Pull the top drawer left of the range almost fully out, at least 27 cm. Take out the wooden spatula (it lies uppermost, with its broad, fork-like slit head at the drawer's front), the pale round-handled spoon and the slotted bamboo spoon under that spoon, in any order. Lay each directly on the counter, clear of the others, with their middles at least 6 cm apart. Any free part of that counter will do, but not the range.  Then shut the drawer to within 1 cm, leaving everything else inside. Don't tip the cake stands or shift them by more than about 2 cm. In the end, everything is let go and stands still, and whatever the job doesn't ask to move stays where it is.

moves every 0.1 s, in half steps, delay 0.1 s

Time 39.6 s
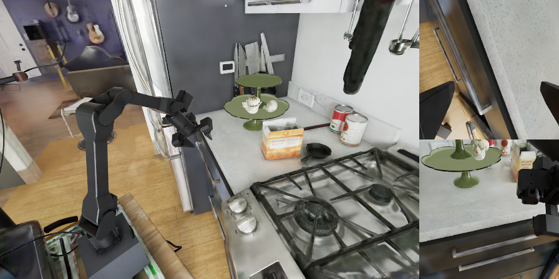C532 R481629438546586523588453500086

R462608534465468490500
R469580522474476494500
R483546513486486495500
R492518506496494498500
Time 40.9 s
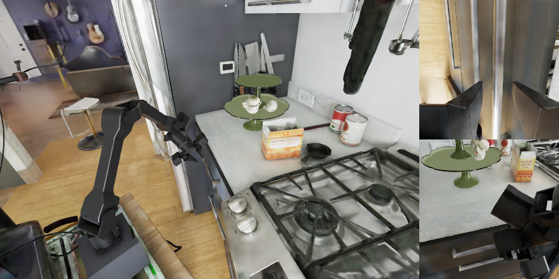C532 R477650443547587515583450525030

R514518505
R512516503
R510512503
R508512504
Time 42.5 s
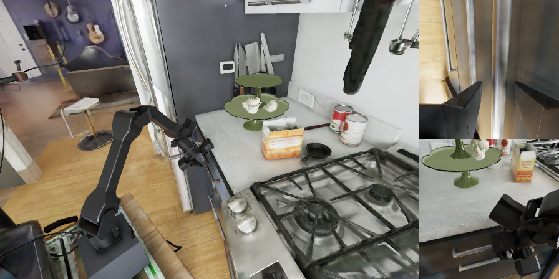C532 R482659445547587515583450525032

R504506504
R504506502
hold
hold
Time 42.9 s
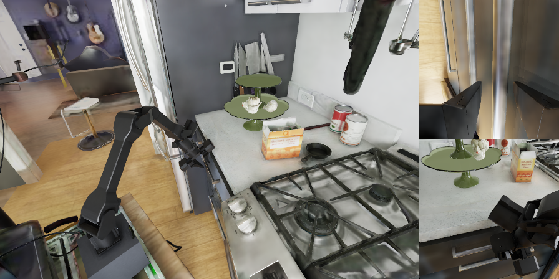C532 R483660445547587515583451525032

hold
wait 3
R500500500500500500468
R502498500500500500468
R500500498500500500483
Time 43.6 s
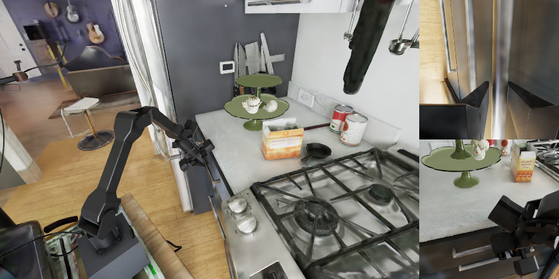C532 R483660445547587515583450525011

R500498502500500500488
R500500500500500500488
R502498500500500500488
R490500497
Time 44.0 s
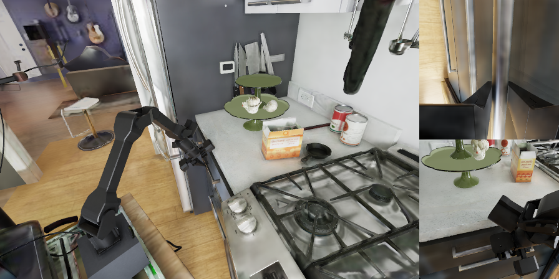C532 R483660445547587515583451525011

R476502493500500502490
R469502490
R467502490498500504490
R469502490
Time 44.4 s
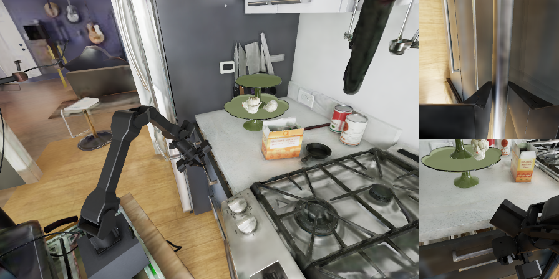C532 R478660444546587515584451525011

R469502492
R469504490498500502490
R478502493
R478500493
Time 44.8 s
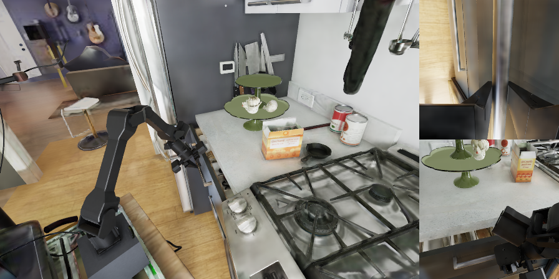C532 R473660442545588514584453525011

R473502490498500504490
R469502490
R469502492
R469502490498500502490
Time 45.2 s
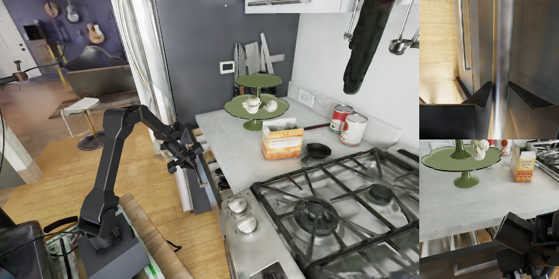C532 R468660441544589514585454525011

R469502490
R471502490498500504490
R477502491
R478502493
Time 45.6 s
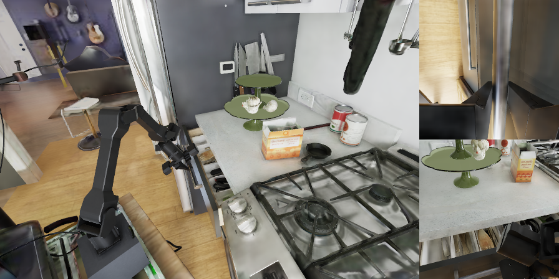C532 R462660439542590514586456526011

R473504490
R469504488498500502490
R467502490
R469502490498500504490
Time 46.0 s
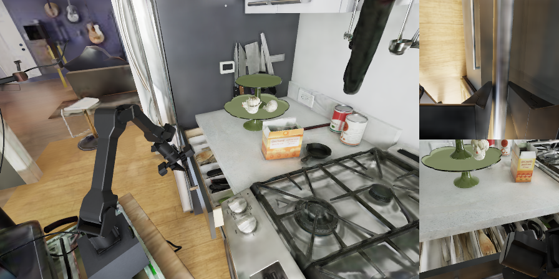C532 R457660438542590514586456526011

R469502490
R469502490498500504490
R477504491
R477502491
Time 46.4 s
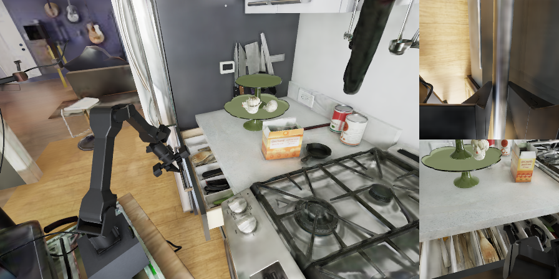C532 R452660436540591513587458526011

R475502489498500502490
R471504488
R467502490498500504490
R467502490
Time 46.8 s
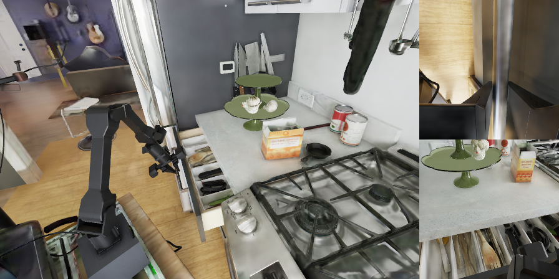C532 R447660435539591513587459526011

R467502488
R469502490498500504490
R479502491
R479502489
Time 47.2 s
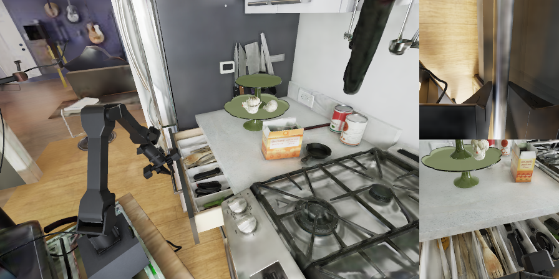C532 R442660434537592512588461526010

R473502490
R469504486496498502490
R467502490
R471502488498500504490
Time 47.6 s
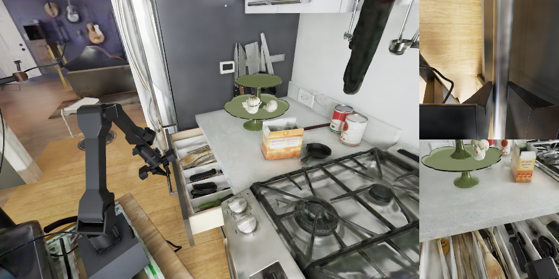C532 R437660432536592512589462527010

R469504488
R471504488
R478502493498500502490
R481502491
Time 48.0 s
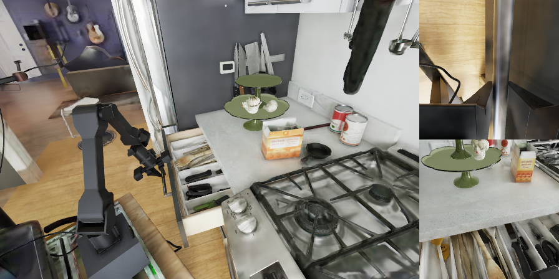C532 R432660431535593512589463527010

R481502491
R479502491498500502490
R479502491
R483502491
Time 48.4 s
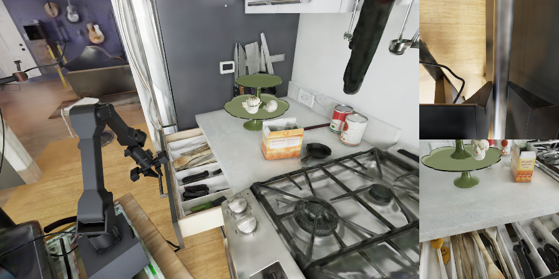C532 R428660430535593512589464527010

R485504491498500502490
R488502493
R488502495
R488504493
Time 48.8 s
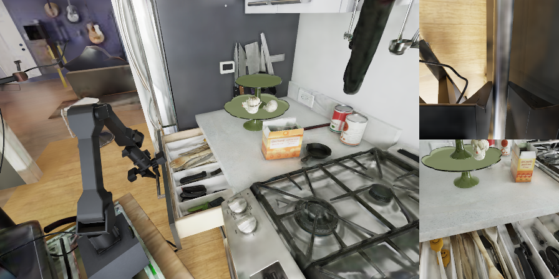C532 R426660429534593512589464527010

R488504493
R490502493498500502490
R492502492
R490502493
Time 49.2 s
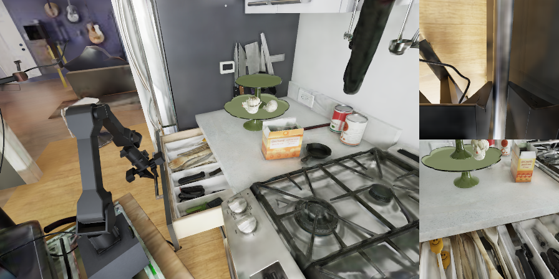C532 R424660429533594512590465527010

R490502493
R490504493
R490504493498500502490
R490502495
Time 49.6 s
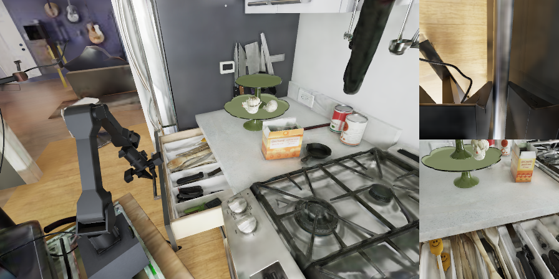C532 R422660428533594512590465527010

R490502493
R492502494
R496502496
R500502496
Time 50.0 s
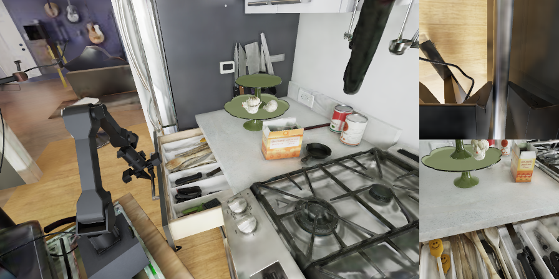C532 R421660428533594512590465527010

hold
R500502496
R500502496
R500502496
R498502496
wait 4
R502500500498500500521
R502500500498500500521
R500502498500500500520
R498498504
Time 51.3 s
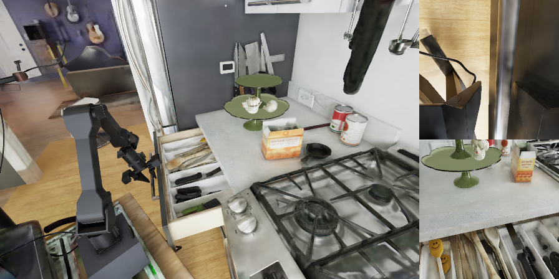C532 R421661426532594509590467528033

R500496506
hold
hold
R496488500
R492478498
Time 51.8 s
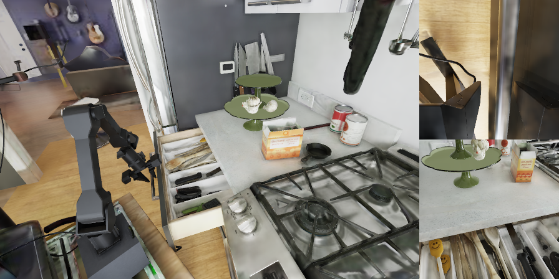C532 R420660426532594510590467528032

R490472499
R490472497
R492470496
R492472496
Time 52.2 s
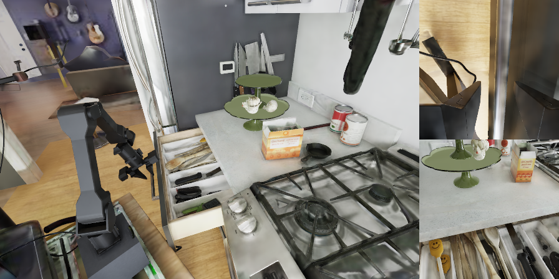C532 R418654426532594510590467528032

R492474500502506502500
R494472502504510502500
R496470502506512502500
R496470502506512502500
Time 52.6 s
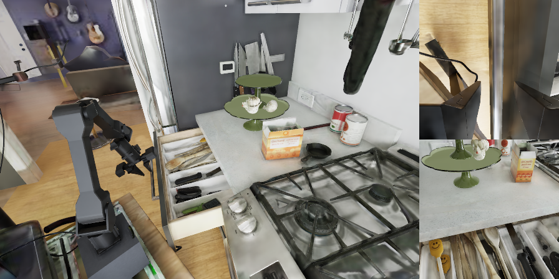C532 R417649426532594510592467523032

R496468502506512502500
R496470502506512502500
R496480502504508500500
R496482502504508500500
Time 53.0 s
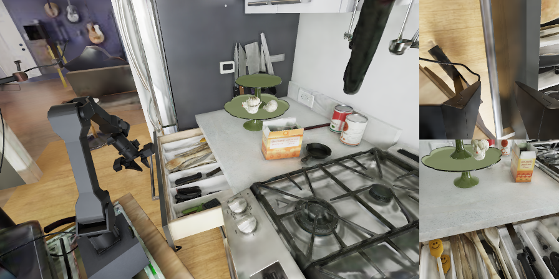C532 R417644427532594511593467514032

R496476502506510502500
R496470502506512502500
R496470502506514502500
R496470502506514502500
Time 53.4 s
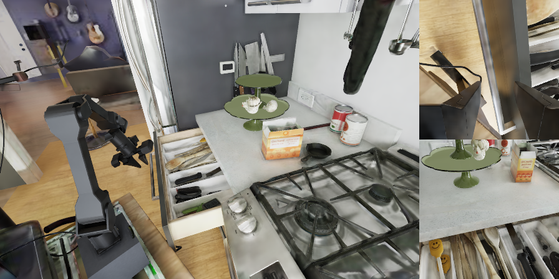C532 R416638427532594512594467506032

R496470502506512502500
R496480502504506502500
R498492500
hold
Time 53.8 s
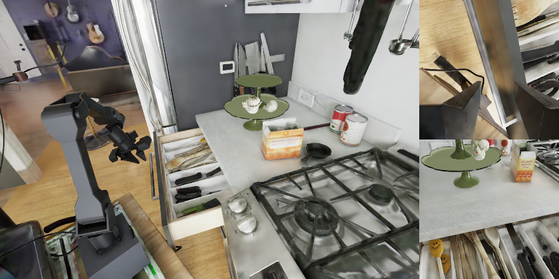C532 R415634427532594513595468500032

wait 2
R504502508502506500500
R518508525508518502500
R535514552516536503500
R554520573524552507500
